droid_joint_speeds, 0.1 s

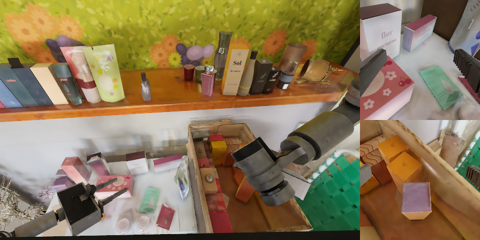R joints 2 89 -11 -118 62 122 146, 441 -293 257, 61 -43 -66, -57 -82 1, 92. L joints 101 95 -96 -118 -54 65 48, 424 232 140, 64 -69 -34, -67 -72 19, 66. Torso joints 656. Base. Head 0 41. Camera 143 -1 724, 75 -1 -67, -2 -100 0

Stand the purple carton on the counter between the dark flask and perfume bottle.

[0.00, 0.00, 0.00, 0.00, 0.00, 0.00, 0.00, 0.00, 0.73, 0.44, -0.45, -0.33, 0.53, -0.11, 0.49, 0.27, 0.000, 0.000, 0.000, 0.00, 0.00, 0.00]
